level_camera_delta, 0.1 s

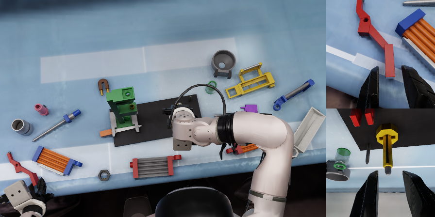R 46 849 244, -2 86 51, -100 0 -3, 28. L -362 938 45, -23 70 67, 87 -16 47, 27. Camera 952, 0 96 28, 100 0 0

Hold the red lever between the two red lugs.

R500500500500500500501 L499499502500500501501
